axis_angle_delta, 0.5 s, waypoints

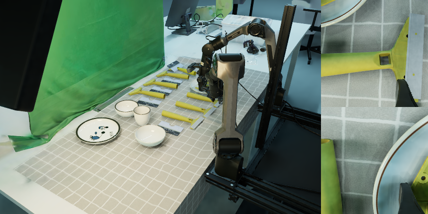R 350 -206 22, 4 9 -100, 13 -99 -8, 28. L 211 -94 41, 11 -54 -83, -99 -6 -9, 28. Camera -250 1087 746, 48 -71 -52, -83 -56 0

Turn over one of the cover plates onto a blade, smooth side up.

right position: 0.0 0.0 0.0; gripper: 2.1
left position: -0.7 1.9 7.4; rotation: -0.30 0.64 0.71 37.1; gripper: 2.7
